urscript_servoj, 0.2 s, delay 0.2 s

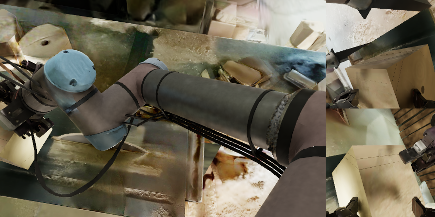R joints 131 -65 98 -161 -63 89, 383 324 225, 13 70 -70, 56 54 63, 88. L joints 105 -91 113 -88 -130 61, 366 408 228, -12 -70 -70, 55 54 -64, 88. Camera 77 -4 760, 49 -9 -87, -10 -99 5
servoj([2.2950, -1.1393, 1.7068, -2.8101, -1.1066, 1.5476]) # right
rq_move(0) # right
servoj([1.8314, -1.5862, 1.9638, -1.5382, -2.2660, 1.0677]) # left
rq_move(0) # left

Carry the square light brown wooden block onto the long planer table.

servoj([2.2495, -1.1337, 1.6727, -2.7877, -1.0786, 1.5273]) # right
servoj([1.7858, -1.5300, 1.8957, -1.5398, -2.2824, 1.0436]) # left
